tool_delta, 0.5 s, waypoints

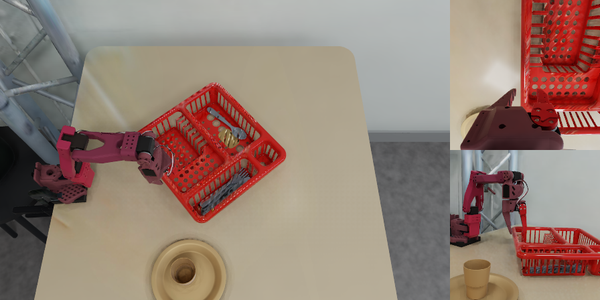R -140 817 335, 6 100 -2, 76 -4 65, 30. Camera 912, -1 90 44, 100 1 0

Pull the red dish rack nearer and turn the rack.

R514502503502502501500
